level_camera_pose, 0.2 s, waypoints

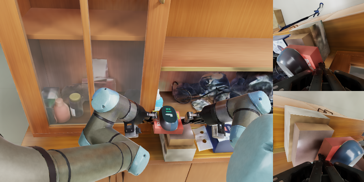R 230 646 637, -58 71 39, -81 -49 -31, 0. L 98 649 633, 56 71 43, -83 50 25, 0. Camera 816, 4 62 79, 100 -6 0
R557661409442571539419451469000 L524662408556571543417550525000

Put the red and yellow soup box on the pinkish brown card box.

R567662411440571538420450466000 L535663409555571544416550524000
